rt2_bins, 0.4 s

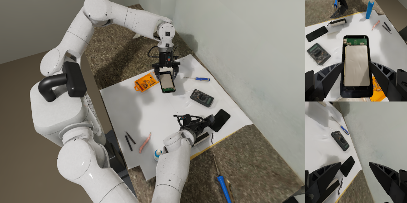R 532 -190 136, 86 34 -38, 48 -31 82, 80. L 463 101 150, -14 -46 -87, -96 28 1, 75. Camera 147 -402 919, 21 46 -86, 91 -42 0

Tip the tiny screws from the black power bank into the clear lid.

0 123 218 135 98 83 188 0 128 128 128 128 128 128 148
